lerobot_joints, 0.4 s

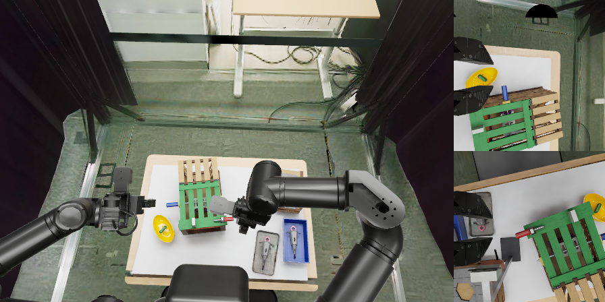R joints -115 -36 110 -123 -119 68 -19, 324 -94 265, 7 5 -100, 98 -21 6, 33. L joints -156 84 -152 -138 153 33 69, 367 261 312, 35 0 -94, 0 -100 0, 37. Camera 65 -44 1292, 47 2 -88, 4 -100 0
{"right_j1.pos": -114.9, "right_j2.pos": -35.9, "right_j3.pos": 110.0, "right_j4.pos": -123.2, "right_j5.pos": -119.0, "right_j6.pos": 68.0, "right_j7.pos": -18.5, "right_grip.pos": 30, "left_j1.pos": -155.9, "left_j2.pos": 83.9, "left_j3.pos": -152.1, "left_j4.pos": -137.6, "left_j5.pos": 153.0, "left_j6.pos": 33.3, "left_j7.pos": 69.1, "left_grip.pos": 35}

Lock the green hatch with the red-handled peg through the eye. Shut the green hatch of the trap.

{"right_j1.pos": -121.4, "right_j2.pos": -58.6, "right_j3.pos": 111.8, "right_j4.pos": -133.6, "right_j5.pos": -129.6, "right_j6.pos": 65.2, "right_j7.pos": -26.2, "right_grip.pos": 31, "left_j1.pos": -155.9, "left_j2.pos": 83.9, "left_j3.pos": -152.2, "left_j4.pos": -137.6, "left_j5.pos": 153.0, "left_j6.pos": 33.3, "left_j7.pos": 69.1, "left_grip.pos": 35}
